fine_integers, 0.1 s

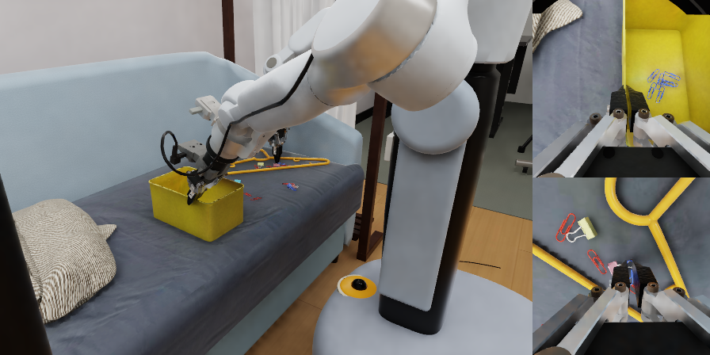R 525 -182 13, 0 0 -100, 0 -100 0, 6. L 430 307 88, 59 -1 -81, -2 -100 0, 3. Camera -156 846 484, 53 -75 -40, -82 -58 0
52532,-18163,1276,31410,-32,51,638,43046,30733,8815,29805,-357,9705,253

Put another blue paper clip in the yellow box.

52344,-18087,2694,31454,-79,24,0,43072,30758,8840,29805,-353,9714,0
